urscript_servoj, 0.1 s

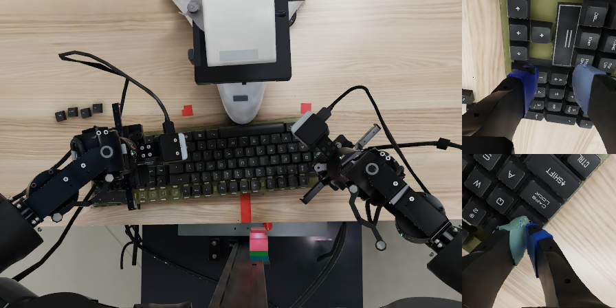R joints 6 46 -48 99 33 0 -46, 198 -134 39, 20 17 -96, 70 -71 2, 0. L joints -29 -54 65 99 -29 -28 59, 201 185 58, 4 -1 -100, -99 -14 -4, 26. Camera 147 -7 853, 7 4 -100, -1 -100 -4
servoj([0.1090, 0.7946, -0.8420, 1.7233, 0.5796, 0.0016, -0.8012]) # right
rq_move(255) # right
servoj([-0.5128, -0.9408, 1.1377, 1.7337, -0.5027, -0.4956, 1.0214]) # left
rq_move(189) # left

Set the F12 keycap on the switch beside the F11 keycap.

servoj([-0.5442, -0.9706, 1.1109, 1.6504, -0.4436, -0.5147, 0.9162]) # left
